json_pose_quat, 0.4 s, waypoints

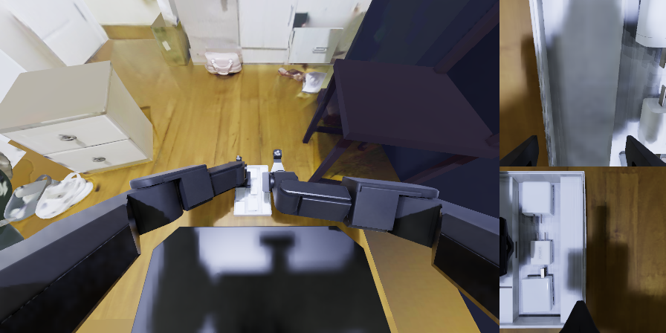R 471 -67 207, 42 0 -91, 0 -100 0, 0. L 518 71 57, 1 0 -100, 1 -100 0, 56. Base. Camera 217 26 761, 50 0 -86, 0 -100 0
{"right": {"position": [0.471, -0.067, 0.207], "rotation": [0.001, -0.976, 0.001, -0.216], "gripper": 0.000}, "left": {"position": [0.518, 0.071, 0.057], "rotation": [0.000, -1.000, -0.006, -0.005], "gripper": 0.056}, "base": [0.000, 0.000, 0.000]}

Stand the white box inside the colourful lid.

{"right": {"rotation": [0.003, -0.977, 0.001, -0.214]}, "left": {"position": [0.510, 0.078, 0.069], "rotation": [0.001, -1.000, -0.003, -0.002], "gripper": 0.059}}
